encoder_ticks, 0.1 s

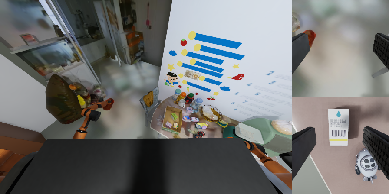R joints 83 -35 -105 -64 64 57 -55, 140 -673 97, 0 0 -100, 64 -77 0, 57. L joints -83 -87 106 -118 14 63 -18, 561 398 361, 76 1 -65, 0 -100 -2, 73. Torso joints 234. Base. Camera 58 -1 1055, 62 -1 -78, -1 -100 0
2998,1647,850,1317,2773,2702,1425,57,1101,1062,3259,708,2209,2766,1846,73,234,0,0,2048

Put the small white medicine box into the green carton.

3014,1623,841,1365,2771,2681,1394,62,1101,1062,3259,708,2209,2766,1846,73,234,0,0,2048
